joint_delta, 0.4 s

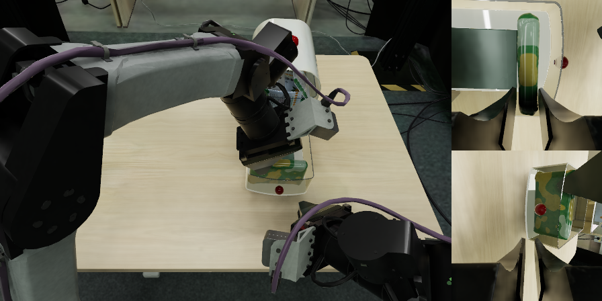R joints 71 77 23 20 28 -51, 200 -46 72, 68 54 -50, 59 0 81, 11. L joints -40 111 87 -49 23 49, 291 15 83, -3 -47 -88, -100 4 1, 26. Camera -39 93 563, 60 -1 -80, 0 -100 1

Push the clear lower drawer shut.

R500500500500500500499 L501499512495500500501
